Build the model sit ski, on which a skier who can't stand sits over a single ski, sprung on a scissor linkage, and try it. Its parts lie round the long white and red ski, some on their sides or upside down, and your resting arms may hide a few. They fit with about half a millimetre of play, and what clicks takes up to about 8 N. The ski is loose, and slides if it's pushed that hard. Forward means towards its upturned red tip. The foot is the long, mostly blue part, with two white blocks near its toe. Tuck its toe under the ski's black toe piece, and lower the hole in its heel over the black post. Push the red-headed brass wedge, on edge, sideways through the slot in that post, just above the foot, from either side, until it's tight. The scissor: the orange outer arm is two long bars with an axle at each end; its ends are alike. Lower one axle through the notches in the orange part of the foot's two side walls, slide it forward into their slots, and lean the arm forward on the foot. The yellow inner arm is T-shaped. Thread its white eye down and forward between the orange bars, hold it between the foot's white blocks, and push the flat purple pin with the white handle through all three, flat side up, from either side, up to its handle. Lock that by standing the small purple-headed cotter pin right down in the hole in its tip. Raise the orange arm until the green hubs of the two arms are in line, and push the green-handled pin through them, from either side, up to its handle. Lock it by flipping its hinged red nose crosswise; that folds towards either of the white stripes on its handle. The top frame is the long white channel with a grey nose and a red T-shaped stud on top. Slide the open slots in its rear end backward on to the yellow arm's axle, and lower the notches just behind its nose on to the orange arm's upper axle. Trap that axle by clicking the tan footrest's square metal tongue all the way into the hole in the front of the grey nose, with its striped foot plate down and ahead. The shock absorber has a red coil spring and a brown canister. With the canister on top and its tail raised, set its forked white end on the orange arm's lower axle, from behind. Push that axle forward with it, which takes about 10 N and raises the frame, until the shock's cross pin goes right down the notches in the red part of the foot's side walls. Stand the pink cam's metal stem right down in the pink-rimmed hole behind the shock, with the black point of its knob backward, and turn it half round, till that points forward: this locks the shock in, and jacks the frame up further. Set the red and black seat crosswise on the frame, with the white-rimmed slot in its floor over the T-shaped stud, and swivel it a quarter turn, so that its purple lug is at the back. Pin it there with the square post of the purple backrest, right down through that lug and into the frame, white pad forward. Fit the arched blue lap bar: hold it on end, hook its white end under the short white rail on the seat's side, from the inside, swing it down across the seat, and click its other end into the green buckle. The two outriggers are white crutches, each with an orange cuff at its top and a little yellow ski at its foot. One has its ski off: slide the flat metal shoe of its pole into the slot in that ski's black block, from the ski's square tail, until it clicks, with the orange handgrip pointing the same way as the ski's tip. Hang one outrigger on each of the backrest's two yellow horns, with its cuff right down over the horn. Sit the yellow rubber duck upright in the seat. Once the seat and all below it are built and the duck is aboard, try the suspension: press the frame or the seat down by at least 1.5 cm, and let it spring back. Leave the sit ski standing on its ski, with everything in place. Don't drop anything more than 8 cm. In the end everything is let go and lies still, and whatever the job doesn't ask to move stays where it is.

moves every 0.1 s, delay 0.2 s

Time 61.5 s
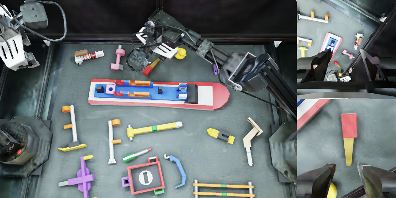C569 R501708370501600499576498435034 L416644338513597518458488590060

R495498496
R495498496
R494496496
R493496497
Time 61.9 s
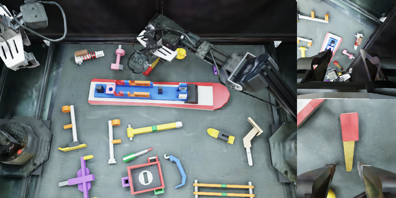C569 R501712370501600499576498435034 L416644338513597518458488590060

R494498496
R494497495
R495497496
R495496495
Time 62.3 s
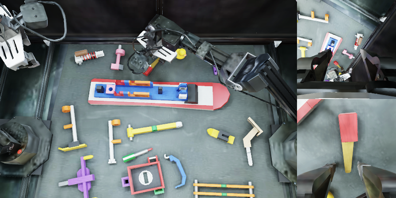C569 R501712370500600499576499435033 L416644338513597518458488590060

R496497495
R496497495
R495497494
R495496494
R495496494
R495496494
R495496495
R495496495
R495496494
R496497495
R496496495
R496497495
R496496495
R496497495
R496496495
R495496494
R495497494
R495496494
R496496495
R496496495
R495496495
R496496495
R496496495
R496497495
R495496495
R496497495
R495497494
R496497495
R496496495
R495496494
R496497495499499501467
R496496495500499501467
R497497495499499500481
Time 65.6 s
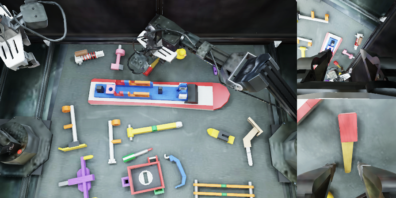C569 R501712370500600500576500435020 L416644338513597518458488590060

R496497494499499500490
R497497495499500500490
R497497495500500500490
R497497494
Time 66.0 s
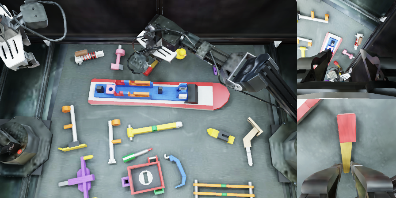C569 R501712370500600500576500435011 L416644338513597518458488590060

R497497495
R497497494
R497497494
R497497494
R496496494
R496497494
R497497494
R497497494
R496496494
R497496494
R497496494
R497496495
R497494495 L500501509504499500473
R496492494 L501501517508498500473
R496480494 L503502529514496499485
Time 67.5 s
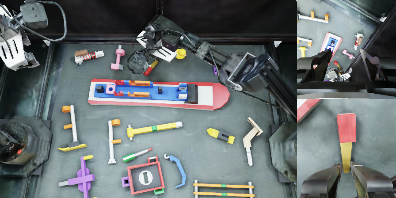C569 R501712370500600500576500435011 L416644339513597520458487590049

R496467496 L505504537517496499500
R493467496 L504503528513497499500
R490461489499498505490 L505501524512499500500
R488459480496496506490 L506501525513499500500
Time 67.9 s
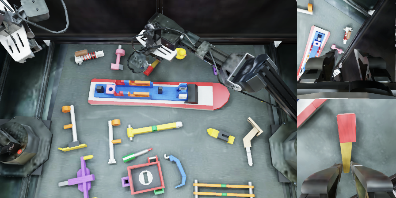C569 R501708370502600498576497435011 L417643350514592537453473584034

R486450474495495508490 L507500528514499499500
R483446468495493511490 L508498527514500499500
R482447463494492512490 L509497525514501499500
R484454458493492512490 L510496524515501498500
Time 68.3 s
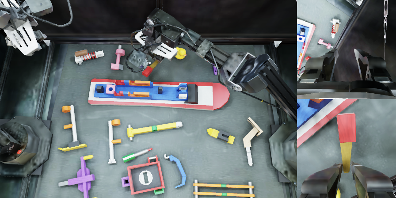C569 R500701363499600491579495439011 L419642359514584552451460578034

R487463469495495509490 L507498516510501499500
R489465467495495510490 L509497514510502499500
R491464463494495510490 L510496516511503499500
R491461459493494512490 L513494518513504498500
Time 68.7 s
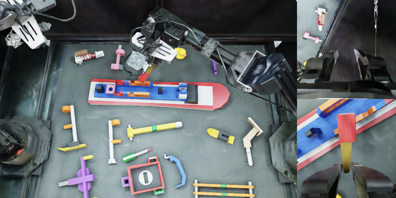C569 R496694352492598482583496445011 L422640366517575564451450571034

R491465466494495510490 L510496513510503498500
R493466465494496510490 L512496511509503498500
R496466462493496510490 L514494512510504498500
R496463457492496511490 L517492513512506498500
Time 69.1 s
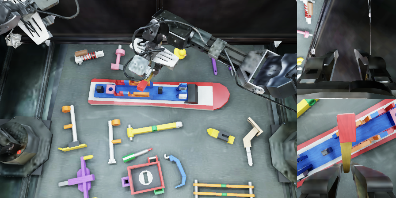C569 R495689342485595473586499449011 L425638372521565573451442566034

R495467465495496509490 L513495509509505498500
R497468465495497509490 L515495507509505498500
R500467461493497510490 L517494506510506497500
R501465456492497511490 L520491506512508497500
